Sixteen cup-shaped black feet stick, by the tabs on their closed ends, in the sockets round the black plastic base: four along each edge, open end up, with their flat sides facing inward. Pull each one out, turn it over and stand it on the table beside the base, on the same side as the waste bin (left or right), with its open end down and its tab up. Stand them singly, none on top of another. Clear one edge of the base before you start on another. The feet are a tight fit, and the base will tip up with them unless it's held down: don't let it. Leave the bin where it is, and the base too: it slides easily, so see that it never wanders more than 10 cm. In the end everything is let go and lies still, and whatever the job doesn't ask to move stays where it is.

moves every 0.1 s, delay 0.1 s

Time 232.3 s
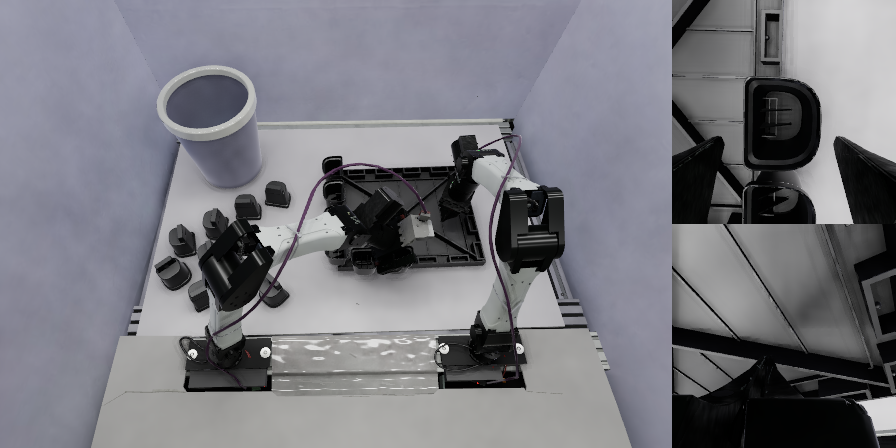C561 R575727382497599514589509456000 L539712347570571506508501400085

L504497498499502498500
hold
hold
hold
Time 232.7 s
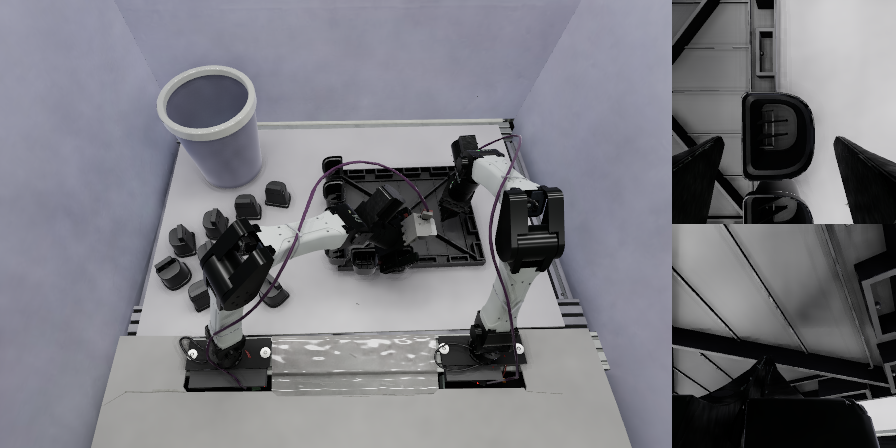C561 R575727382497599514589509456000 L541711346573568504505500400085

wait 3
R501510501 L500505501
R503520502 L501509501
R503525503 L503514501
R501526505 L503517501
R501521506501500500500 L504520500
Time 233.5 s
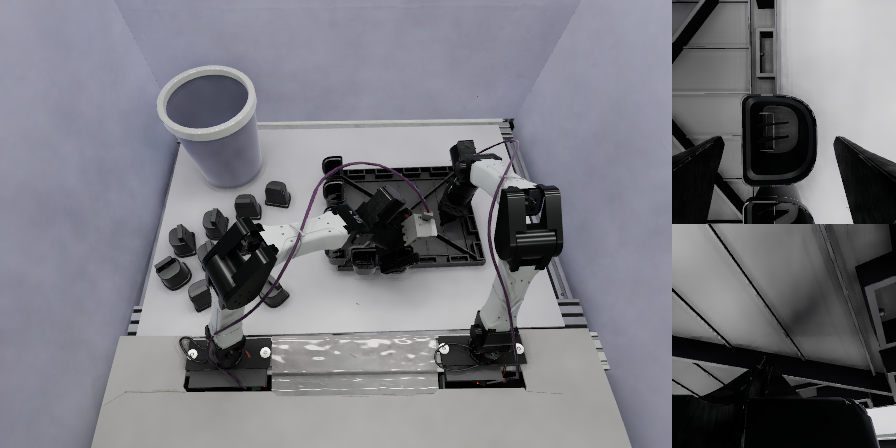C561 R575732380497599511589507455000 L542712347573568503505500400085

R502517506 L503521498
R503515503500500499500 L502523497
R503516500499500499500 L500524495
R504516497497500498500 L498523495
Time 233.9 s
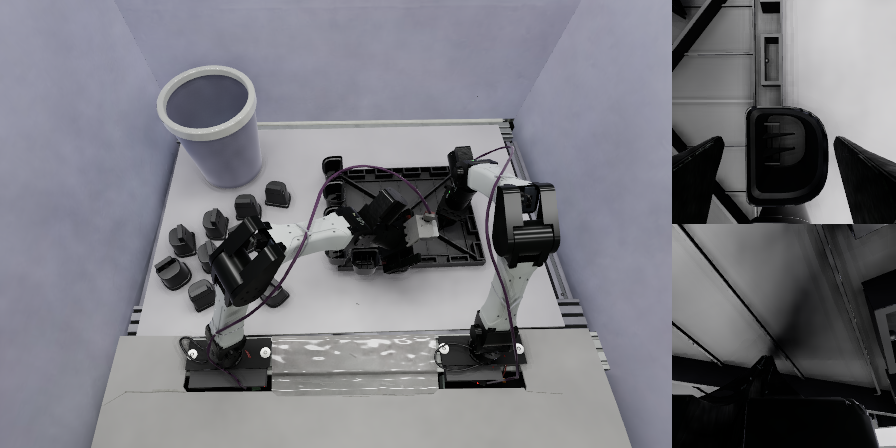C561 R575737380498599510589507455000 L544716348574567504505501400085

R505518495496500498500 L497521494
R506522492495500497500 L496517494
R507527488493500496500 L496514494
R509533483491500495500 L495513493498499502500
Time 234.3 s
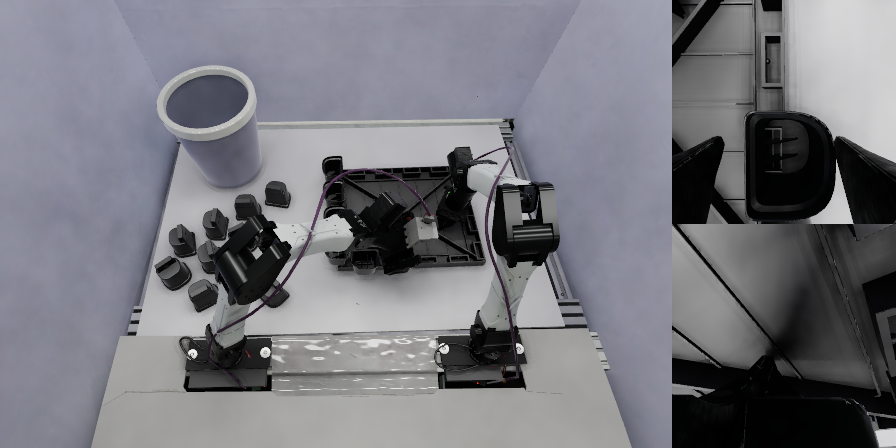C561 R575737380498599510589507455000 L545718348574567504505501400085

R510538479489499495500 L495513493498499503500
R512544474487499494500 L494514492498499503500
R513549469484499493500 L494514492498499503500
R514552466483499492500 L494512493498499503500
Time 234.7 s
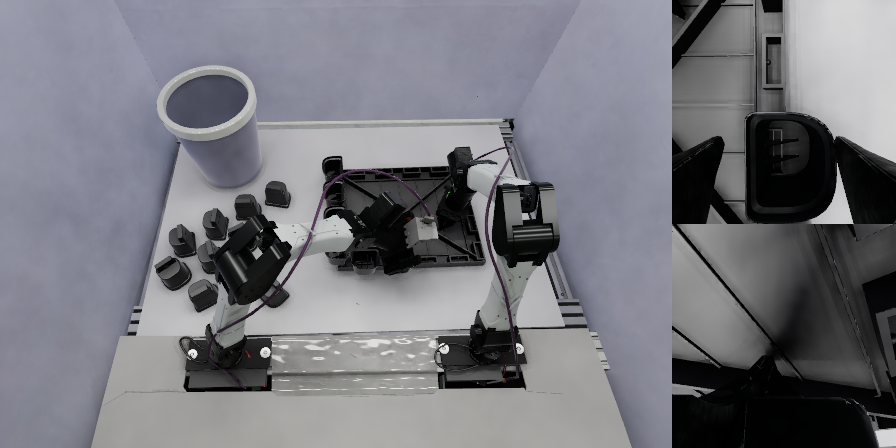C561 R575737380498599510589507455000 L545718349574567505505502400085

R515554464482499492500 L497507495
R515551465484499492500
R515550467484499492500
R514550467484499492500
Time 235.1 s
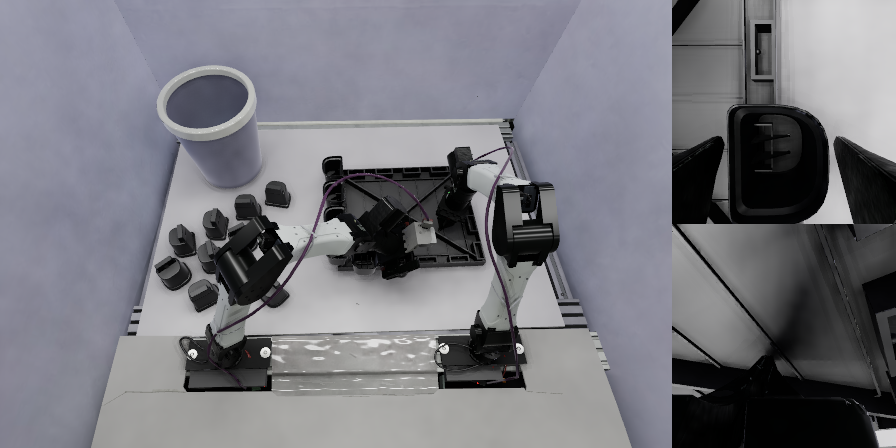C561 R575737380498599510589507455000 L544721347573569504505500400085

R514550467484499492500
R514550467484499492500
R515549467484499492500
R515549467484499492500
R515549467484499492500
R514550467484499492500 L500500500500500500460
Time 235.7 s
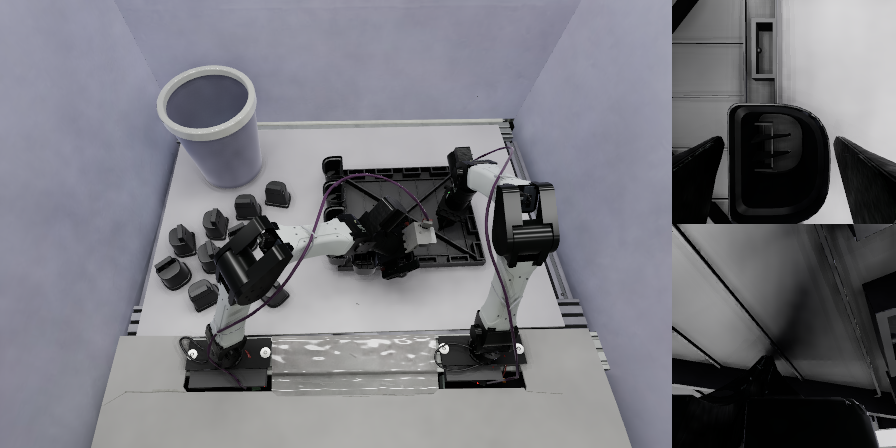C561 R575737380498599510589507455000 L544722347573569504506500400085

R514550467484499492500 L500500500500500500460
R514549467484499492500 L500500500500500500460
R515550467484499492500 L500500501501500500460
R515549467484499492500 L500500501501500500460
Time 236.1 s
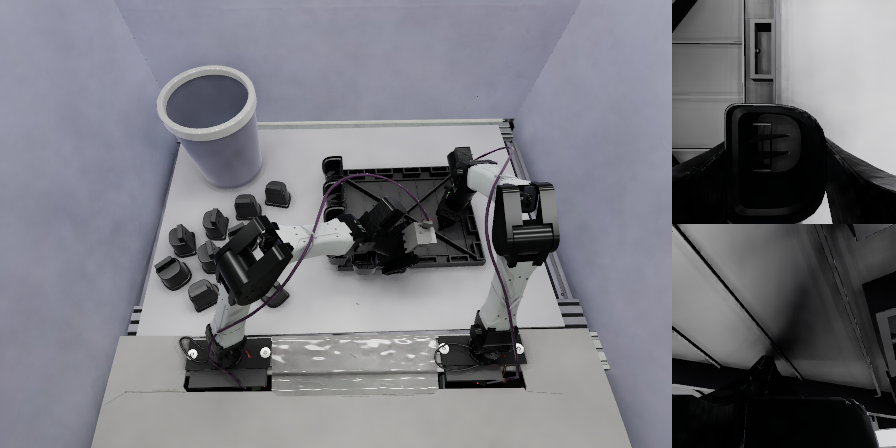C561 R575737380498599510589507455000 L544722346573569504506499400060

R515549467484499492500 L500500501501500500460
R514549467484499492500 L507487505503500496490
R514550467484499492500 L513474509506501491490
R515550467484499492500 L523450513511502484490
R515549467484499492500 L533426518515503476490
R515550467484499492500 L536409520517503472490
R514550467484499492500 L540392522520504469490
R514549467484499492500 L539383521520504468490
R514550467484499492500 L539374520520504468490
R515550467484499492500 L539374520520504468490
R515549467484499492500 L538375520520504468490
R515549467484499492500 L538377520521504467490
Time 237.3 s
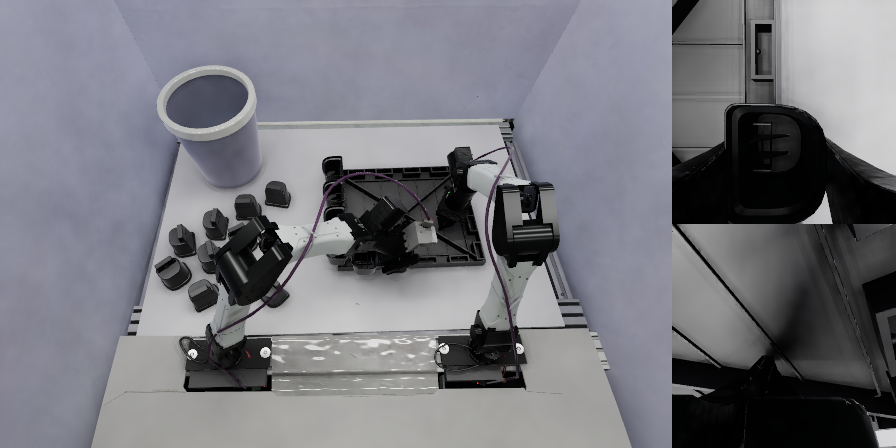C561 R575737380498599510589507455000 L544721346572569504506499400060

R514550467484499492500 L538378520521504467490
R514550467484499492500 L538378520521504467490
R514550467484499492500 L538378520521504467490
R515549467484499492500 L538379520521504467490
R515549467484499492500 L537384520520504468490
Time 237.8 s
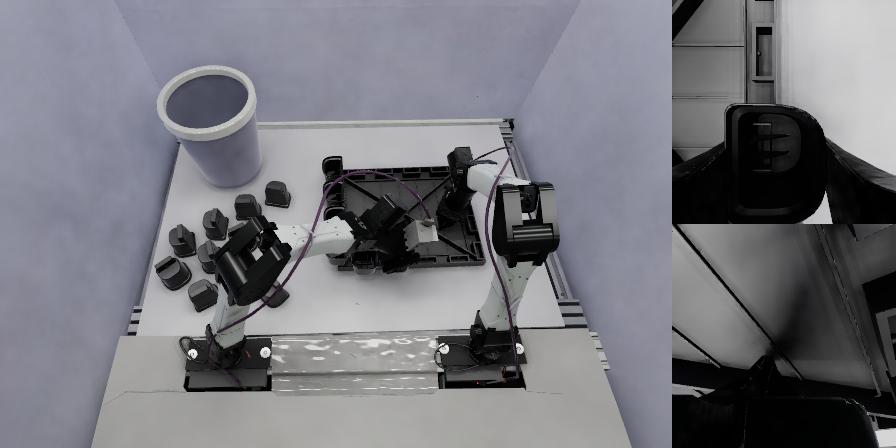C561 R575737380498599510589507455000 L545716347575566505505501400060

R515550467484499492500 L526413514515503475490
R514550467484499492500 L503495501502501497490
R514550467484499492500 L494571498489499516490
R515549467484499492500 L492599499484497524490
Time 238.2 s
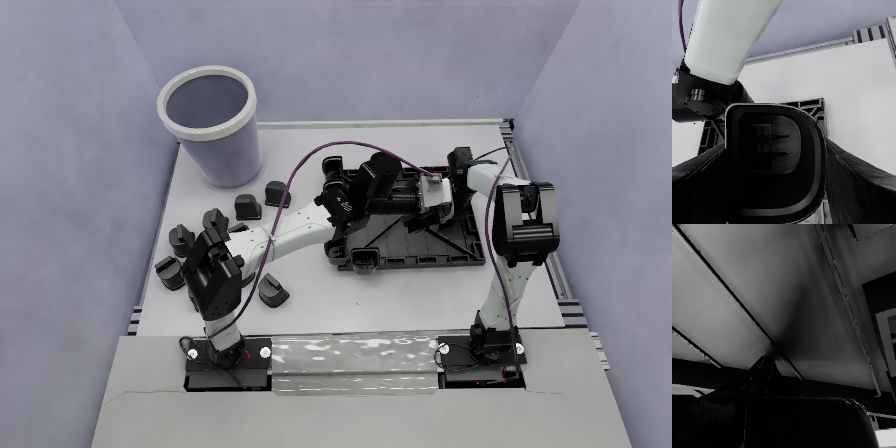C561 R575737380498599510589507455000 L557666353596524514506529404060

R515550467484499492500 L490585499486497521490
R515549467484499492500 L490553498490497515490
R514549467484499492500 L493520499495497507490
R514550467484499492500 L497500501499498502490
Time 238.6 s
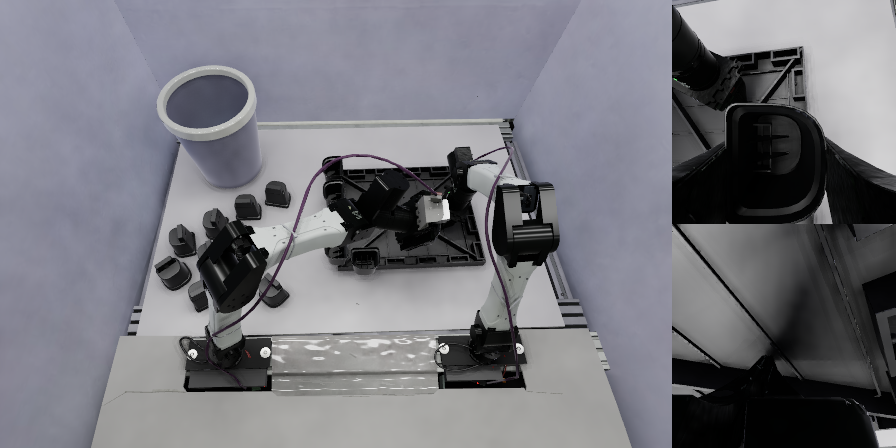C561 R575737380498599510589507455000 L555690352590543510503517402060

R514550467484499492500 L499496501
R515549467484499492500 L500495501
R515549467484499492500 L501493501
R515549467484499492500 L501493501
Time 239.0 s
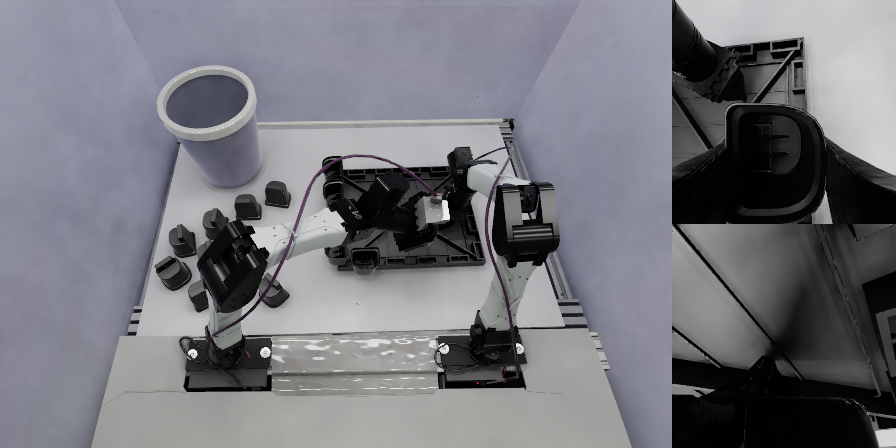C561 R575737380498599510589507455000 L554692352589545511504517401060

R514549467484499492500 L501493501
R514550467484499492500 L502492500
R514550467484499492500 L502492500
R515550467484499492500 L502492500
R515550467484499492500 L501493501
R515549467484499492500 L501493501
R514549467484499492500 L500495500
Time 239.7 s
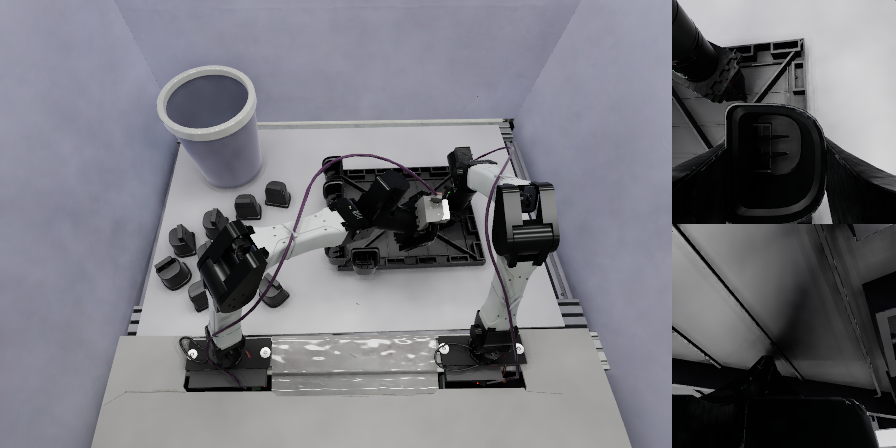C561 R575737380498599510589507455000 L554691352589545511504516401060

R514550467484499492500 L500496500
R515550467484499492500 L500497499
R515550467484499492500 L500497499
R512541475488499494500 L499496499501500500490
R510532483491500495500 L497495500502500501490
R507523490495500496500 L493494500510501505490
R505517495497500498500 L489494501518502509490
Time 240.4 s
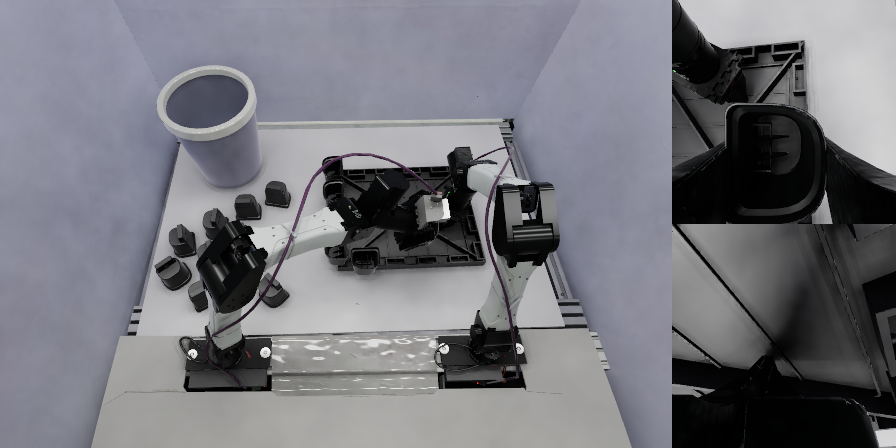C561 R575737380498599510589507455000 L554690352589544511504517401060

R503504499499500499500 L483498495528504514490
R501491503501500500500 L478503489535506518490
R497476499500498502500 L471511484539507522490
R494462494498497504500 L464522483540507526490
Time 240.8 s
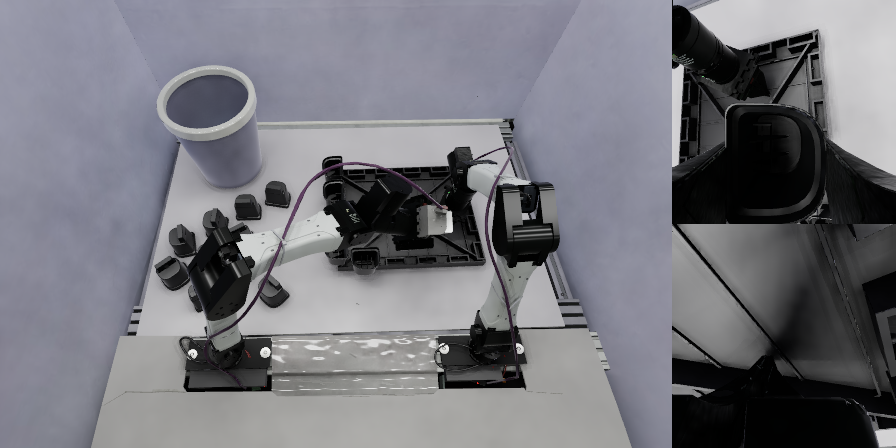C561 R575737380498599510589507455000 L551684350586548520498540409060

R479442488498494509500 L458532485540507529490
R466425487500491513500 L455534487541506530490
R450418479500487517540 L453532488542506530490
R438420471499483519540 L452527488542506530490
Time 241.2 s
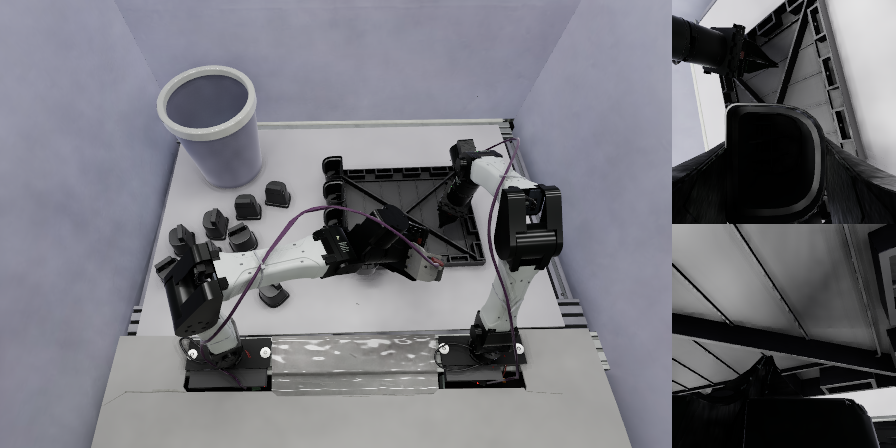C561 R573729377493600505589509455000 L543687343579554529482566427060

R430427461496480522540 L452521489542506529490
R429432455494479523540 L452518490543506529490
R431434453493479525540 L451517491543506529490
R431434452493479527530 L452515491543506528490
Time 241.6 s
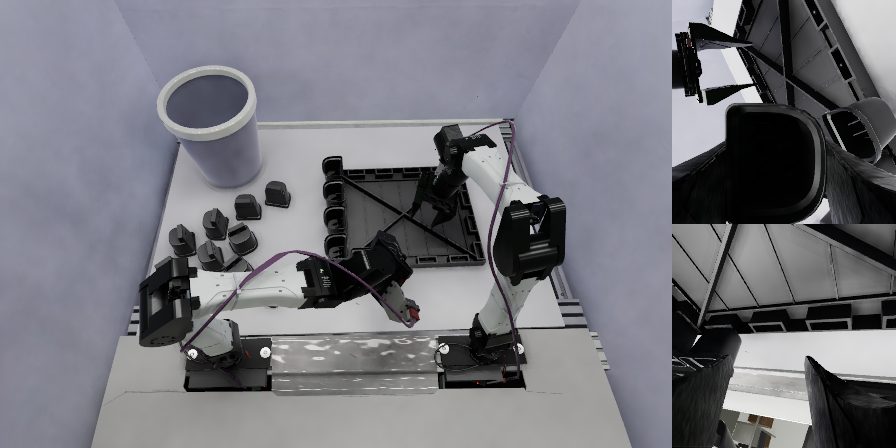C561 R552707368473596499592526471067 L529691334567559546455581462060

R431435449493476531509 L454513492541506527490
R431437446493474534500 L457512493539506525490
R435446444492473537500 L466511496532504521490
R438453444492472539500 L473512498526503518490
